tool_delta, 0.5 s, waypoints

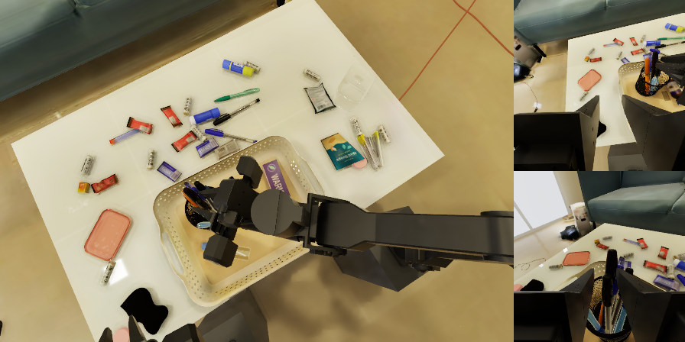R -100 499 73, -90 36 23, 30 16 94, 26. L -170 385 -108, -40 70 59, 89 14 43, 26. Camera 651, 0 97 26, 100 0 0

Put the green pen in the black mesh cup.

R577536467496481482501 L501500500500499501501
